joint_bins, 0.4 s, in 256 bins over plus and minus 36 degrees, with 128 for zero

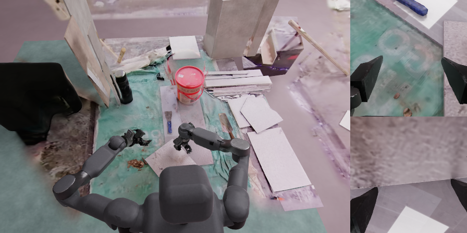R joints 9 65 -62 73 -11 -15 -72, 512 -70 16, 1 0 -100, 79 61 1, 88. L joints -1 -28 52 -93 -60 23 18, 568 191 136, 48 -54 -69, -75 -66 -1, 73. Camera -102 40 1422, 55 -4 -84, -6 -100 1

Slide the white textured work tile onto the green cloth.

132 129 114 155 137 102 136 255 118 132 135 143 152 111 180 235
